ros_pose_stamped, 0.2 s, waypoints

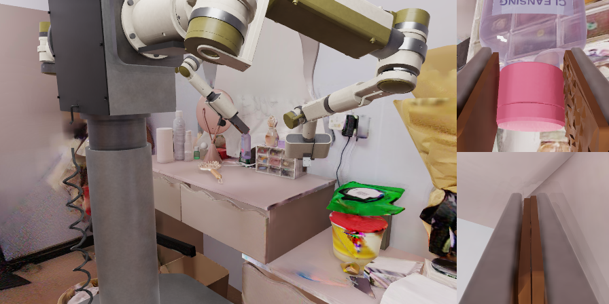R 657 -157 43, 54 35 -77, -57 82 -2, 0. L 505 16 188, 60 -37 -71, 49 87 -4, 23. Camera -362 -719 322, 72 67 -19, 68 -73 0
right_pose: {position: {x: 0.6569, y: -0.1572, z: 0.0429}, orientation: {x: -0.281, y: 0.897, z: 0.094, w: 0.329}}
right_gripper: {position: 0.0000}
left_pose: {position: {x: 0.5047, y: 0.0160, z: 0.1878}, orientation: {x: 0.225, y: 0.896, z: -0.115, w: 0.365}}
left_gripper: {position: 0.0227}

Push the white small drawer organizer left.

right_pose: {position: {x: 0.6567, y: -0.1572, z: 0.0427}, orientation: {x: -0.281, y: 0.897, z: 0.094, w: 0.329}}
left_pose: {position: {x: 0.5049, y: 0.0163, z: 0.1877}, orientation: {x: 0.226, y: 0.896, z: -0.115, w: 0.365}}
left_gripper: {position: 0.0000}
